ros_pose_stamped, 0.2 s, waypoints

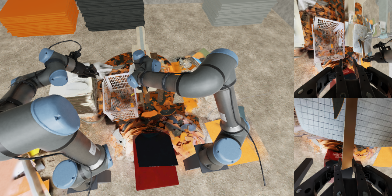R 525 -41 16, -25 -8 -96, 16 -99 4, 31. L 576 281 195, 22 -52 -83, 1 -85 53, 31. Camera -74 17 934, 50 -6 -86, -13 -99 0
right_pose: {position: {x: 0.5250, y: -0.0408, z: 0.0156}, orientation: {x: 0.988, y: 0.079, z: -0.131, w: 0.032}}
right_gripper: {position: 0.0305}
left_pose: {position: {x: 0.5758, y: 0.2814, z: 0.1950}, orientation: {x: 0.955, y: 0.035, z: 0.108, w: 0.274}}
left_gripper: {position: 0.0307}

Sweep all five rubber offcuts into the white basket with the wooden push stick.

right_pose: {position: {x: 0.5268, y: -0.0249, z: 0.0155}, orientation: {x: 0.988, y: 0.079, z: -0.132, w: 0.032}}
right_gripper: {position: 0.0004}
left_pose: {position: {x: 0.5758, y: 0.2813, z: 0.1949}, orientation: {x: 0.955, y: 0.034, z: 0.108, w: 0.274}}
left_gripper: {position: 0.0308}
